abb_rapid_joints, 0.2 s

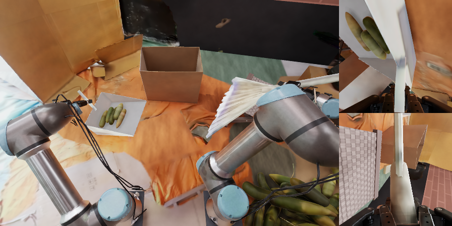R joints 22 -67 98 -84 -24 -53, 545 -555 399, 75 58 -33, 10 39 92, 42. L joints 125 -30 83 -142 -157 51, 642 535 151, 52 -75 -40, 48 65 -59, 19. Camera -105 2 1239, 51 1 -86, -1 -100 -2
T_ROB_R: MoveAbsJ [22.2,-67.1,97.8,-83.6,-24.3,-53.5], vmax, fine, tool0;
T_ROB_R: g_MoveTo 41.7;
T_ROB_L: MoveAbsJ [124.7,-30.3,82.8,-142.1,-156.8,50.7], vmax, fine, tool0;
T_ROB_L: g_MoveTo 19.3;

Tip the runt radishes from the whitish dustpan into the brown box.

T_ROB_R: MoveAbsJ [21.6,-62.6,93.9,-77.4,-22.1,-58.4], vmax, fine, tool0;
T_ROB_R: g_MoveTo 1.3;
T_ROB_L: MoveAbsJ [122.6,-34.4,90.2,-155.7,-151.0,45.9], vmax, fine, tool0;
T_ROB_L: g_MoveTo 0.2;
